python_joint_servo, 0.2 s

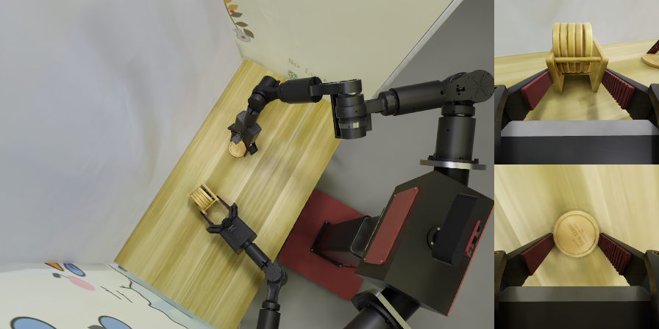R joints 11 105 -101 -51 -124 40 -72, 562 -80 10, 8 21 -97, 94 -35 0, 75. L joints 77 80 -41 -94 49 54 -87, 541 182 39, 88 -27 -38, -29 -96 0, 75. Camera 340 247 1478, 11 -19 -98, -87 -49 0
right.servo_j([0.185, 1.837, -1.767, -0.897, -2.160, 0.694, -1.254])
right.gripper.move(0.075)
left.servo_j([1.349, 1.391, -0.718, -1.647, 0.857, 0.938, -1.523])
left.gripper.move(0.075)

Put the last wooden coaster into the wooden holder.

right.servo_j([0.216, 1.845, -1.784, -0.908, -2.150, 0.720, -1.170])
right.gripper.move(0.069)
left.gripper.move(0.069)
